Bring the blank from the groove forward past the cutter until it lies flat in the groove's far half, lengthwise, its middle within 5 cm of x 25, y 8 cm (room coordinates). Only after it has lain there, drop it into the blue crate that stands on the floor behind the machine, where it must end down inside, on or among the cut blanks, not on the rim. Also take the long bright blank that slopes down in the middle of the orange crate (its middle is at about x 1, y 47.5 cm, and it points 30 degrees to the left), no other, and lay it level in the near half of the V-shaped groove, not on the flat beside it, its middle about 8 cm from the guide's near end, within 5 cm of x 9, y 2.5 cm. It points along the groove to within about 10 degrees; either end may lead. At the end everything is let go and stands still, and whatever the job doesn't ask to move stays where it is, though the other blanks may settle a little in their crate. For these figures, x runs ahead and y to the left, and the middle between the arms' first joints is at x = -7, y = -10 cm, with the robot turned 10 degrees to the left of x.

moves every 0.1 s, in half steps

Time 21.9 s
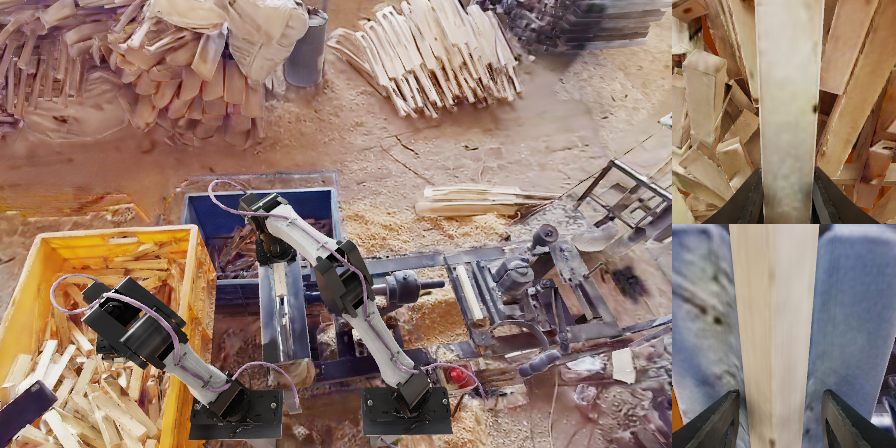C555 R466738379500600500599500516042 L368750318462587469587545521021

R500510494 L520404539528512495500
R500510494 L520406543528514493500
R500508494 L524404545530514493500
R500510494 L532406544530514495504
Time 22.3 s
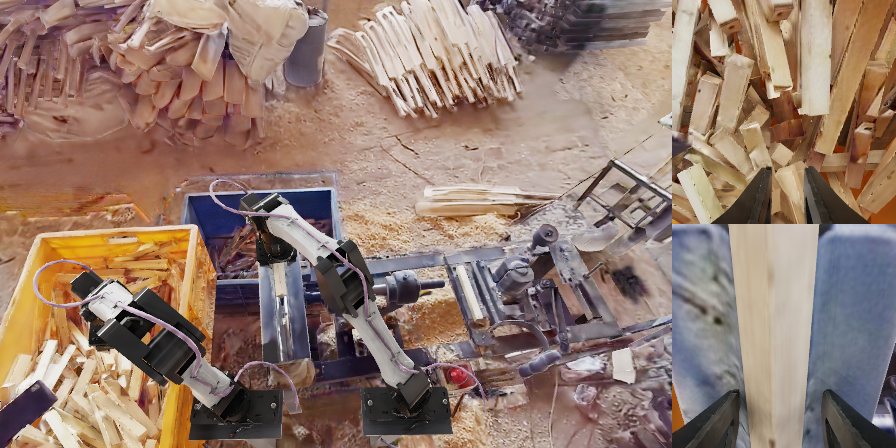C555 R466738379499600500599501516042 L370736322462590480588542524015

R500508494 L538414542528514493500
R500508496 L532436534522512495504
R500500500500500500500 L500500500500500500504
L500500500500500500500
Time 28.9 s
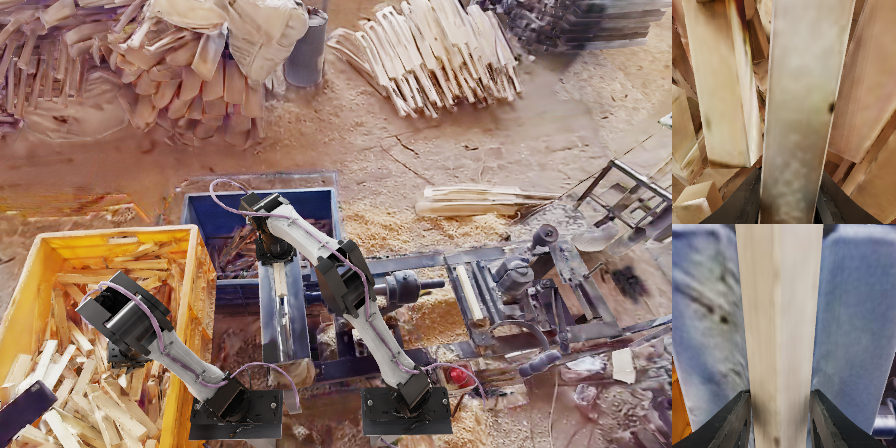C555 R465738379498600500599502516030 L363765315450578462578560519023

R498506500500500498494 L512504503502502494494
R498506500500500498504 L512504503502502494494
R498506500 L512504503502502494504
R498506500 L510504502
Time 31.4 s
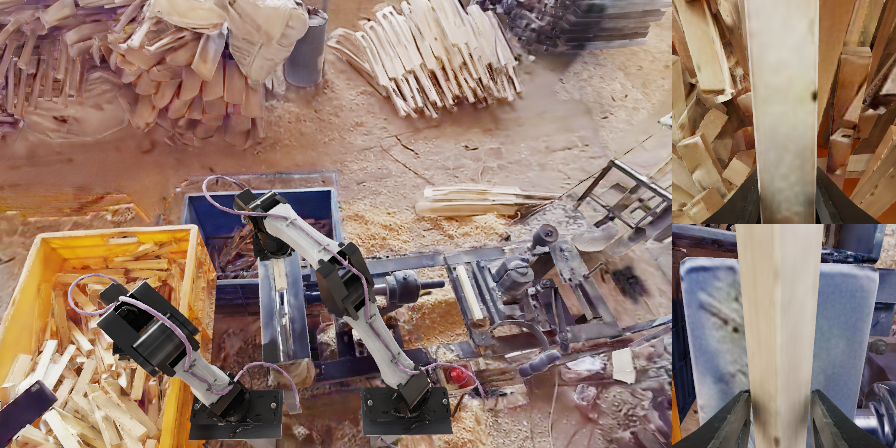C555 R465732383501599512598497517031 L377752319464590474589541518022

R505398530529496513500 L459402522513500519500
R506396534531496514500 L457384524517500521500
R507400528529496513500 L449398522513498525500
R510394539531496516500 L457400522515498523500
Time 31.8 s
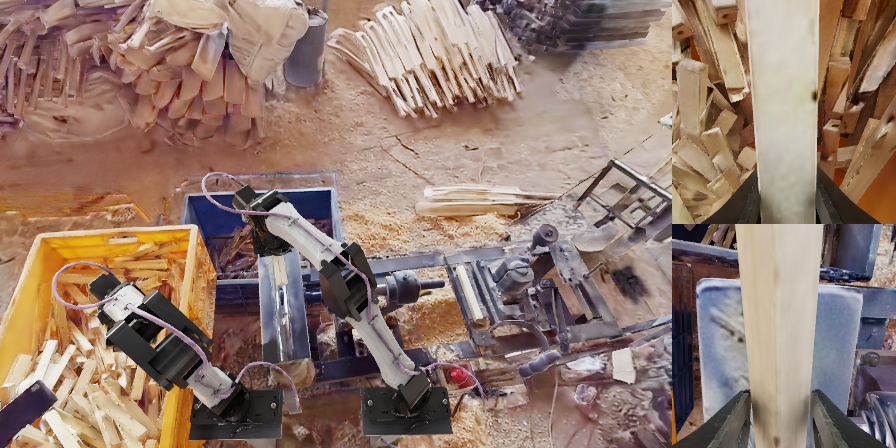C555 R464729385500598518598497519031 L379741323467593483591536520022

R512394545531496516500 L469404519515498519500
R514396551533496516500 L473396521517500519500
R514400545529498513500 L463402520515498525500
R516402547529498513500 L467416518515498523500
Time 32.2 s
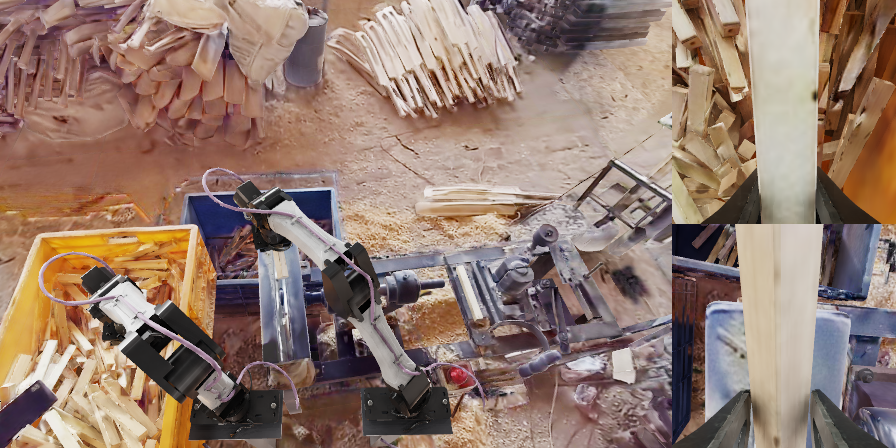C555 R465726389498597524598497522031 L382732325470595491593531521022

R516402545527498513500 L471430515513498521500
R512402545527498515500 L471434517513498521500
R512400541527498515500 L463432518513496525500
R508400538527498515500 L457434520511496527500
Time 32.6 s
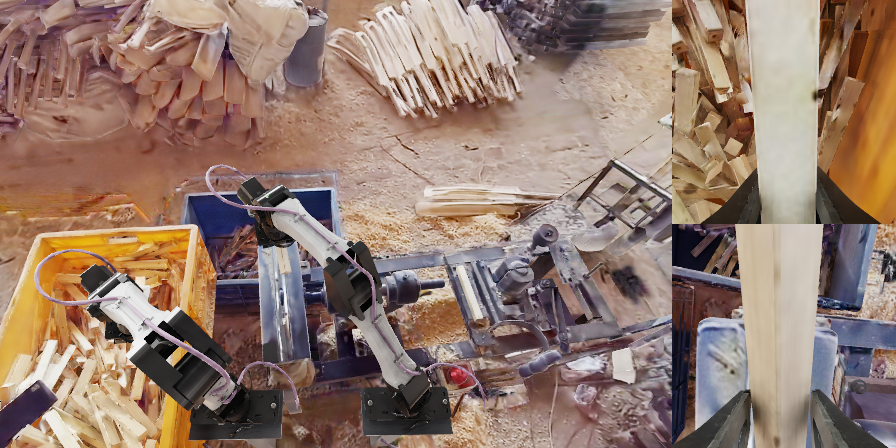C555 R466726392497596527597497523031 L387729326475597496595525521022

R508400534527498515500 L453438518511494529500
R508400532525500515500 L451442516511494529500
R510400533525500515500 L451442516511494529500
R512402533525500515500 L449440516511494531500
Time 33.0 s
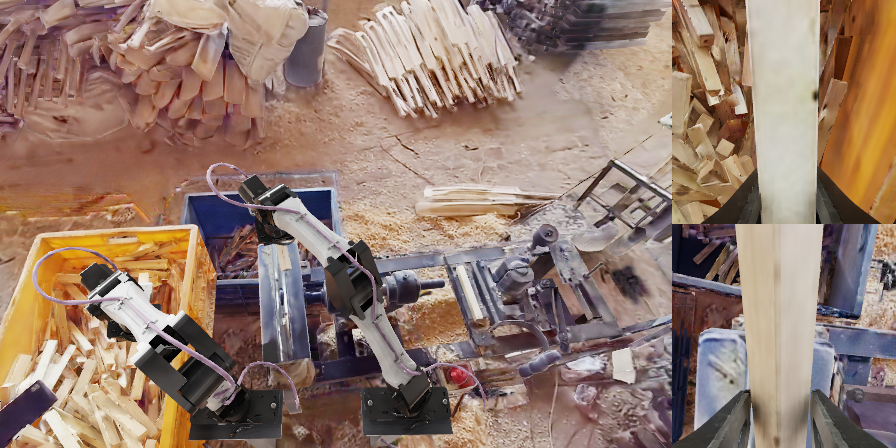C555 R466725394496595530597497524031 L389727327478598500595521521022

R511402531525500515500 L445442517509494530500
R511402527523500513500 L443446515508494532500
R511406521521500513500 L439450513506494532500
R511408519519500513500 L437454511504492532500
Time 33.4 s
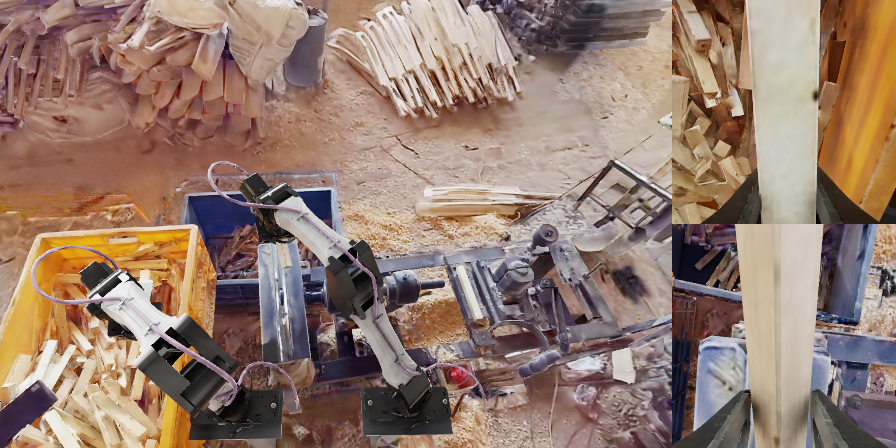C555 R466724396495595532597497525031 L390725327479598501596520521022

R511408519519502513500 L435454511504492534500
R511408517519502513500 L433454511504492534500
R509412516519502513500 L433454511504492534500
R503426512515500511500 L437458509504494532500
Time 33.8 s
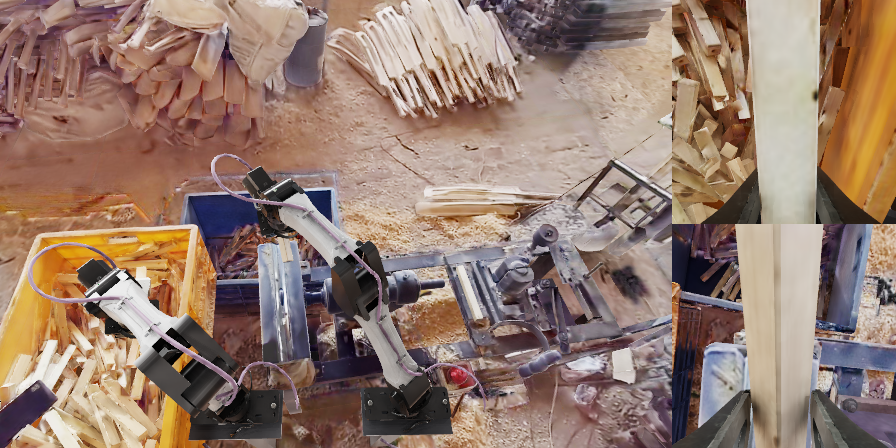C555 R467717398492593537597499524031 L388723329476597503595523522022

R500454506510500506500 L448470505503494528500
R496482502 L462482500499496520500
L472490499497496514500
L482494499498498508500
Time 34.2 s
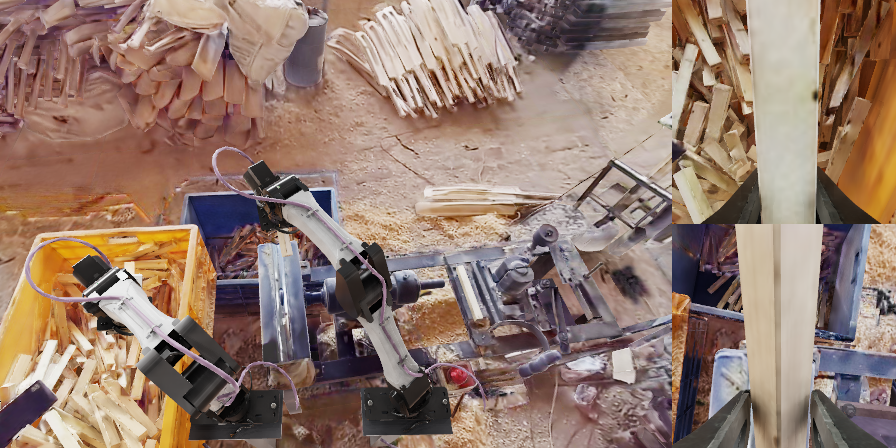C555 R467712398490591540597501524031 L383720329466594503592532523022

L490498500
R500506500
R502508498 L502504500
R502508498 L502504500
R502508498 L502504500
R500508498 L502504500
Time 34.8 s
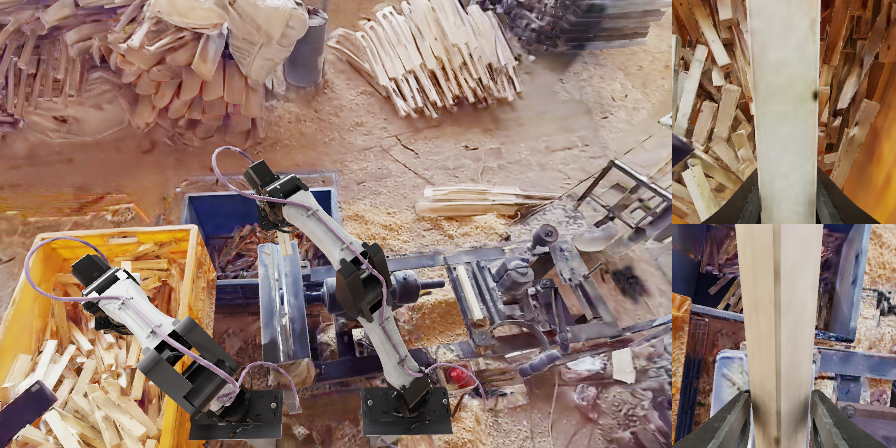C555 R467712399490591540597501524031 L382719329464593503591534524022

R500508498 L502506500
R500508500 L502506498
R500506500 L504504498
R500506500 L504504498
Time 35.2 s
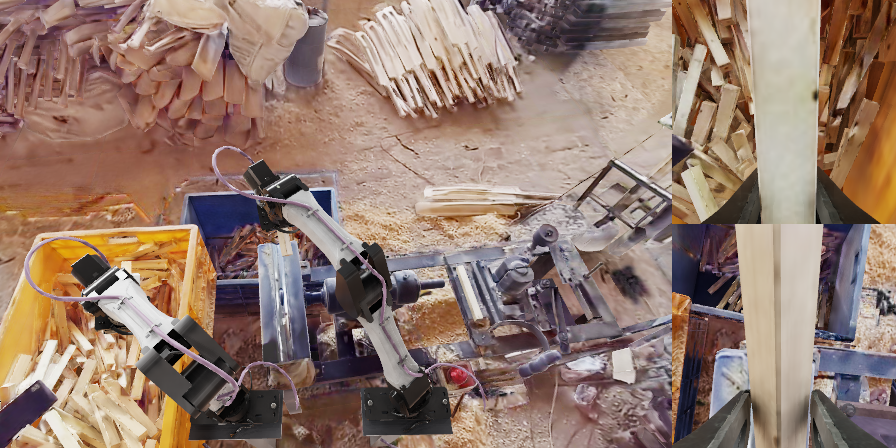C555 R467712398490591540597501524031 L382719329465594503591534524022

R500506500 L504502500
R505498530508498502500 L530502505
R509490559518494505500 L556502511500502496500
R510482585526490509500 L579504514500502494500
R506486572522492507500 L568504503
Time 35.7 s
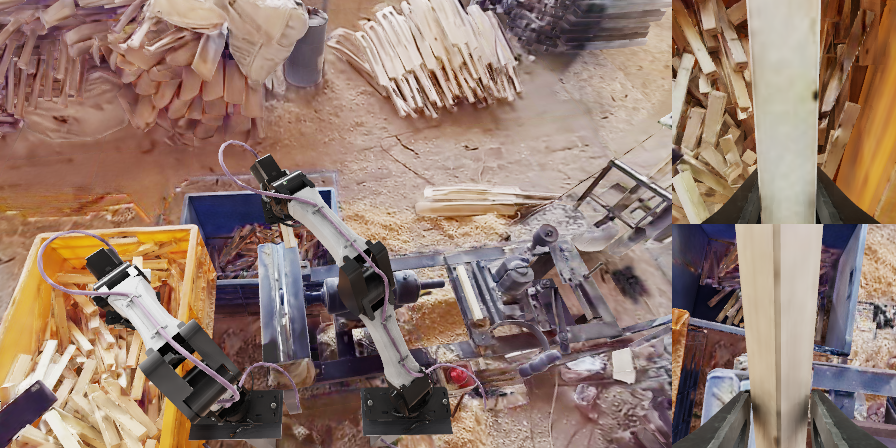C555 R470710406488588546597501524031 L389719333466594505592532521022

R500488574524490507500 L568504495500496496500
R496488578526486509500 L572506496498496496500
R492482590532484510500 L586506500498498496500
R489484570526486509500 L566504497
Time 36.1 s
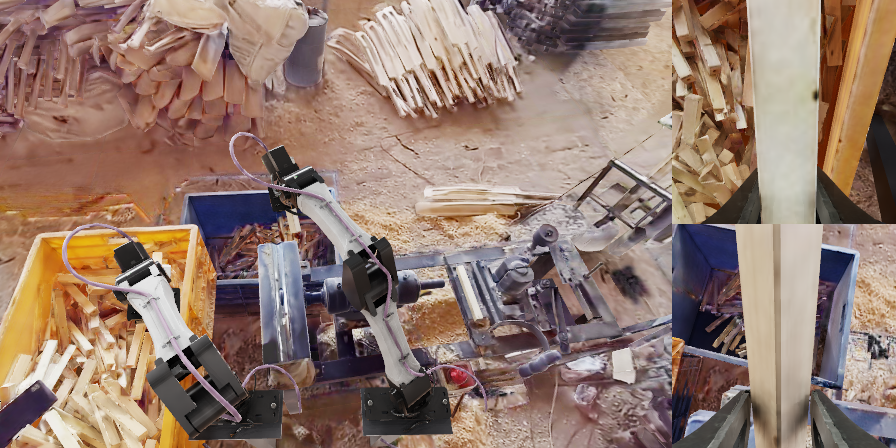C555 R472708416484582555596500528031 L400719336468595507594530519022

R494490574527486511500 L567506491498494496500
R492494576529484511500 L573508492496494496500
R492498580531482514500 L582508494496496496500
R488508580531482514500 L588508492496496496500
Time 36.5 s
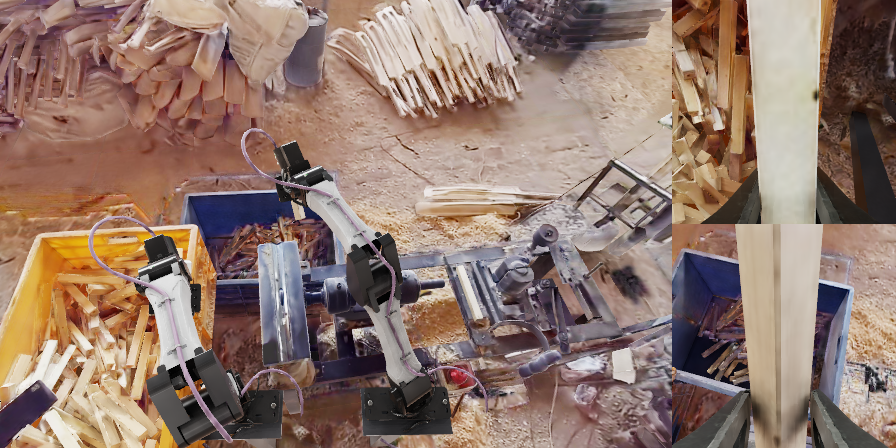C555 R474707427478574563595500532031 L411719338471595508595528517022

R490522580531482512500 L587510486496492496500
R488532576529484511500 L583510482496492496500
R487552563520486509500 L579510478496492496500
R485562553514488507500 L577508474496492498500
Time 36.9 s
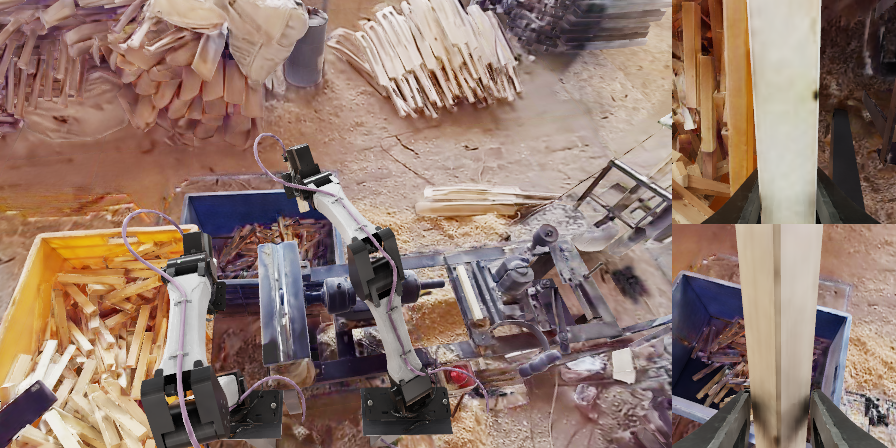C555 R476714437474568569594500535031 L425719340474596509596525514022

R486572547508488504500 L577510472496492498500
R486552531506490504500 L550508470496490500500
R485556519504492504500 L546510466496488504500
R485556515506492504500 L550510462496488508500
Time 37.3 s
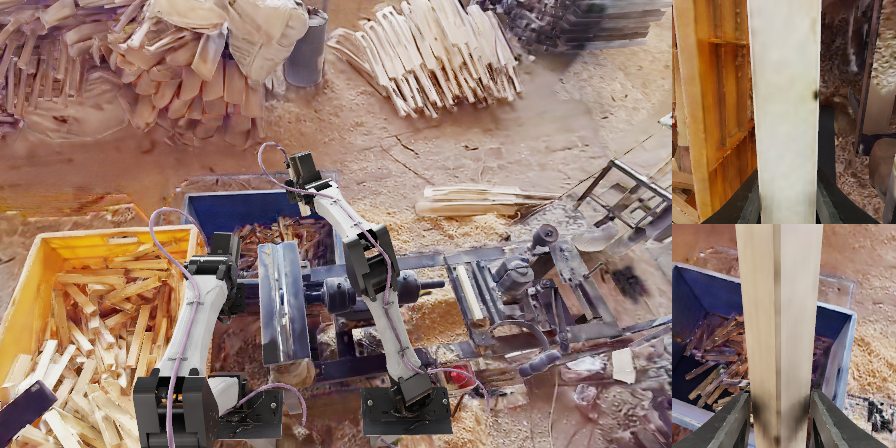C555 R476725441474568568593499537031 L436720339475597509596523514022

R487570515506492504500 L568510459496492510500
R489564511504494504500 L542508462496490510500
R492576510502494504500 L532508458495486512500
R492576510504494504500 L532512452493486516500
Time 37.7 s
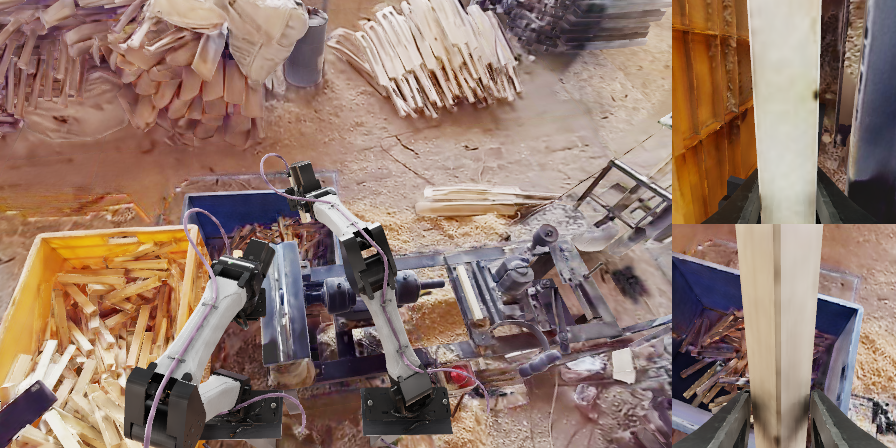C555 R476736442473569567593499537031 L447720336474596510596524513022

R491582512504494504500 L549514446493492518500
R492564510504494504500 L528512455493490516500
R492568508502494504500 L520510451495486518500
R492570510504494504500 L523508447497486518500
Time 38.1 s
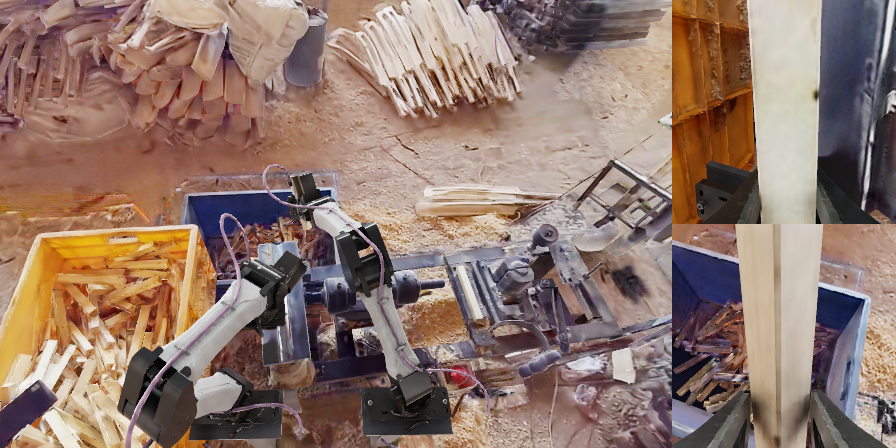C555 R476747443473570566593500538031 L457721331472595509595527512022

R491580512504494504500 L539510440495492520500
R492568506502494504500 L520506455497490516500
R494572504502494504500 L518506457497488516500
R492570506504494504500 L526504453499488516500
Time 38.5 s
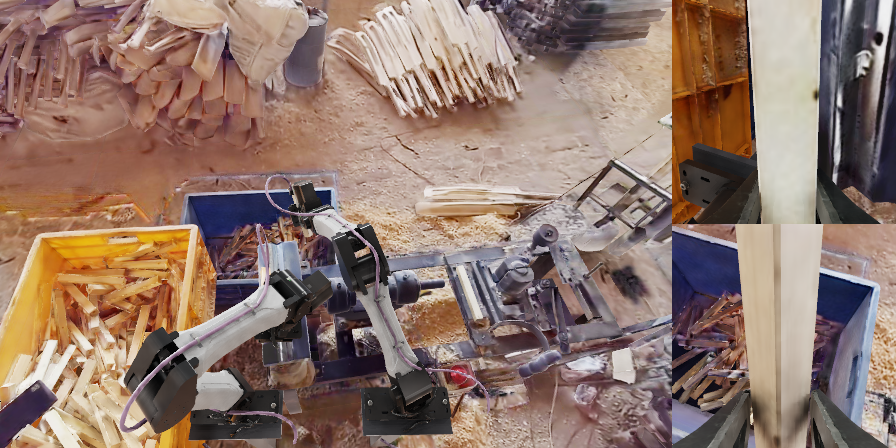C555 R476759443474571565593500538031 L465723325467594509594532511022

R492574510504494504500 L539506448497494516500
R492566506502494504500 L526504457497492514500
R492554508502494504500 L508510466497488516500
R487530515508494506500 L497512472497490520500
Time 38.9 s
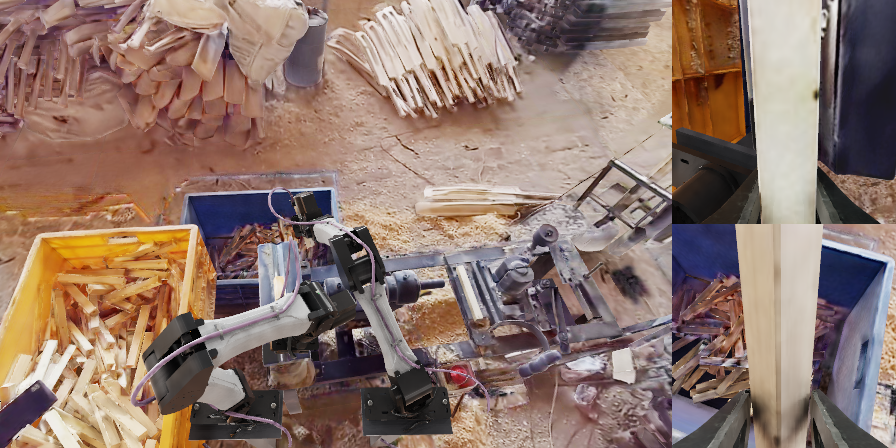C555 R478772442475574562593500538031 L473725320463593508593536512022

R485516521512494507500 L495516474497492522500
R485514519510494506500 L495514476497496520500
R487516513508494506500 L493508480499496516500
R489516511506494506500 L493506484499496514500
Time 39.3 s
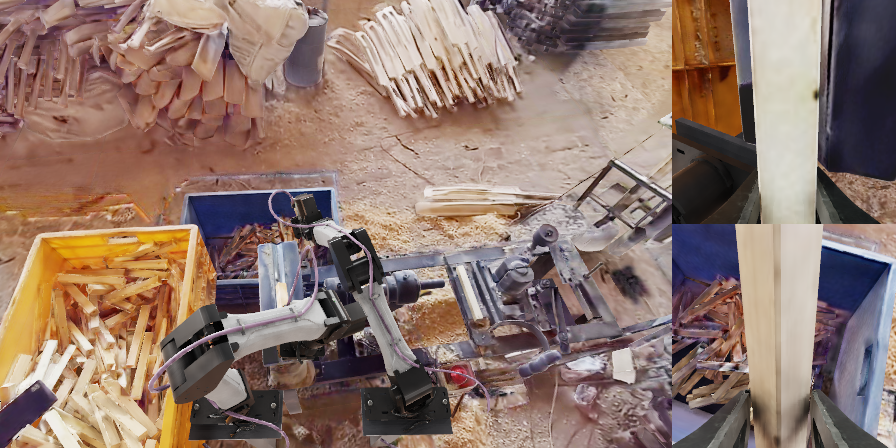C555 R477776443474573563592500538031 L475729318458590507590541512022

R490514509506494504500 L491504486499496514500
R489512511506494504500 L491504486497498514500
R489510511506494504500 L491504486497498514500
R490510509506496506500 L491504486497500514500
